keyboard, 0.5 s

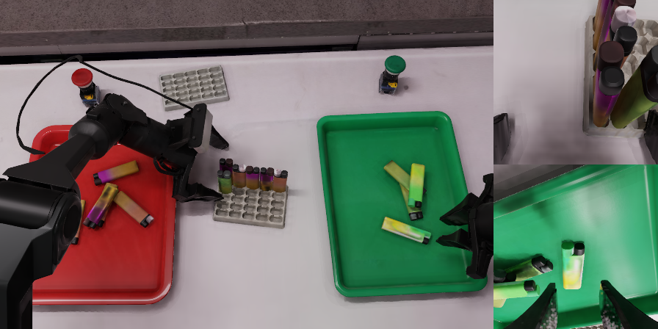R 313 806 269, -44 88 16, -35 -1 -94, 30. L -51 851 396, 71 70 -8, -7 -4 -100, 99. Camera 871, 0 90 43, 100 0 0

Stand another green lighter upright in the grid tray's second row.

R> a5 f6 w1 i1 z3
